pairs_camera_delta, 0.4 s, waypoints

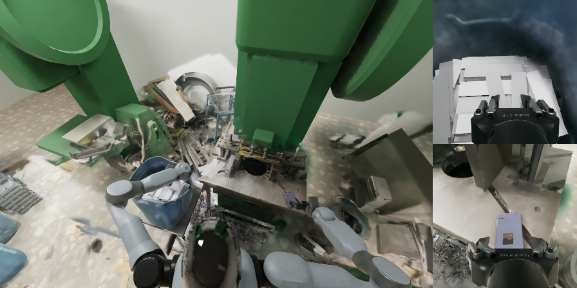R 553 406 1201, -4 7 100, 100 -7 4, 84. L -354 279 1252, -52 39 76, 38 -69 62, 45. Camera 1238, -2 -67 -74

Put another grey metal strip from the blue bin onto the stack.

R: position x=+0 y=+0 z=+0 grip=+1 | L: position x=+36 y=-10 z=+4 rotation rx=-0.2 ry=+0.7 rz=+0.1 grip=-1
